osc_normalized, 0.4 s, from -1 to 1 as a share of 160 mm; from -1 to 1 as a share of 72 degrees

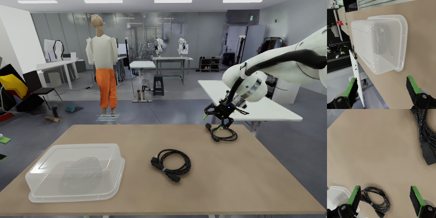R 616 -283 118, 10 53 -84, -34 -77 -53, 83. L 362 568 152, 5 -87 -50, -3 50 -87, 83. Camera -92 -30 535, 91 0 -41, 0 -100 0

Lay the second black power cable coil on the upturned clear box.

[0.332, -0.558, -0.033, -0.195, -0.225, 0.377, -1.00, 0.000, 0.000, 0.000, 0.000, 0.000, 0.000, -0.99]
